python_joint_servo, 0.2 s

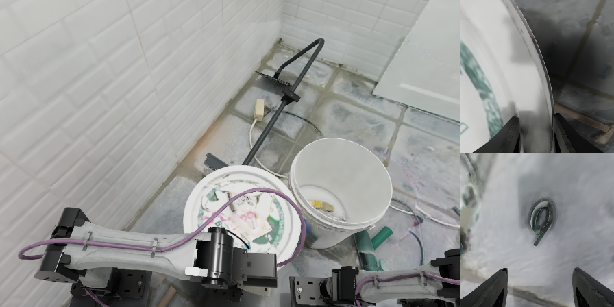R joints -99 114 41 -17 -1 -8, -38 -562 114, 1 1 -100, -100 2 -1, 48. L joints -92 98 90 -73 -6 8, 7 -34 378, 9 -15 -98, -98 15 -12, 23. Camera -108 -19 1077, 55 1 -84, 4 -100 2
right.servo_j([-1.726, 1.992, 0.717, -0.303, -0.011, -0.137])
right.gripper.move(0.048)
left.servo_j([-1.598, 1.719, 1.567, -1.275, -0.098, 0.136])
left.gripper.move(0.023)

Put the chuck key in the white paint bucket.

right.servo_j([-1.740, 2.012, 0.734, -0.295, -0.002, -0.151])
right.gripper.move(0.049)
left.gripper.move(0.000)
